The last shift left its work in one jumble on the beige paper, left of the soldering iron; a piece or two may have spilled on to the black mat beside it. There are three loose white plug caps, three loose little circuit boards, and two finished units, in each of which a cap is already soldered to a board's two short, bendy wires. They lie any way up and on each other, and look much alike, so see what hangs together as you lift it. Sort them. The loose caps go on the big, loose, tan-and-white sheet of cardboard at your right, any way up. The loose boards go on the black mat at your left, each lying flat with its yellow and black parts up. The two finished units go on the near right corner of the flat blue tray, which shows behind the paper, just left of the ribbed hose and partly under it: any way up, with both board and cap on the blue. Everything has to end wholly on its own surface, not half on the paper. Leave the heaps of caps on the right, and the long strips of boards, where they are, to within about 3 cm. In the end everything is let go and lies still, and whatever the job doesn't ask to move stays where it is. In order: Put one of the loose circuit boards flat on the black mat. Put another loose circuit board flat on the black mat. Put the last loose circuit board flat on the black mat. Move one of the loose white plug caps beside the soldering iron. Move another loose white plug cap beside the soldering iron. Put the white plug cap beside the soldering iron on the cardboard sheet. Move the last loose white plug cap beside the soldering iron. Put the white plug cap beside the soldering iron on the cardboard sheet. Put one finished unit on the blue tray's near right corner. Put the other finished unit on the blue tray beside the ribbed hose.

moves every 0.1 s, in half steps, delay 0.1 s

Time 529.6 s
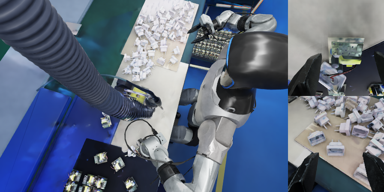C572 R559667385416551482480501598056e612617359 L499691246486598490555499416063e529619219

L499502498500500500460
L500502500499500498460
L498500501499500498460
L498500501500500500460
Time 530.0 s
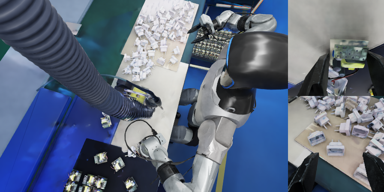C572 R559667385416551482480501598056e612617359 L499691246486598489555498416043e529620219

L501500502500500500460
L501500502500500500460
L503464501
L504428505
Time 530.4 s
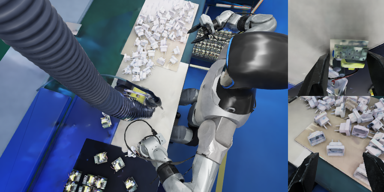C572 R559667385416551482480501598056e612617359 L499690246486598489555498416043e530619219

L511390513
L515374518
L516414516
L513462514505502496490
